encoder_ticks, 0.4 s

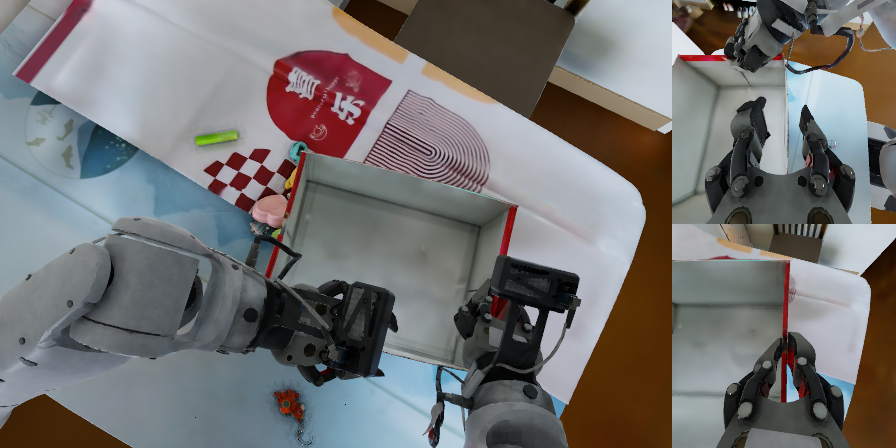R joints -67 -91 76 -111 -87 1 73, 525 -103 230, 75 23 -62, 27 -96 -3, 6. L joints 60 -66 -64 -112 37 -34 -62, 397 -10 273, 23 -83 -51, -97 -26 -1, 41. Camera 395 42 754, 20 11 -97, 50 -87 0
1283,1012,2912,785,1060,2060,2880,6,2732,1295,1321,769,2464,1656,1343,41

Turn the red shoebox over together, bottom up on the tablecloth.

1283,1012,2912,785,1060,2060,2880,0,2770,1286,1334,806,2532,1620,1402,22
